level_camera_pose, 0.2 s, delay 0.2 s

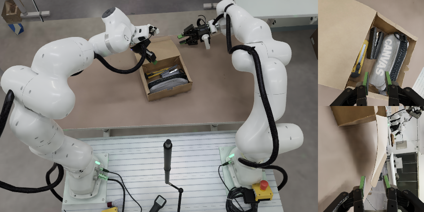R 109 1072 945, -94 27 -20, -30 -95 11, 36. L -49 983 730, 48 88 -5, 63 -39 -67, 37. Camera 1138, -1 90 43, 100 2 0
R527768486406527480470405511036 L488746432548588495563461433037

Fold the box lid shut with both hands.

R527768486406527480470405511037 L467748452569572497563438454037
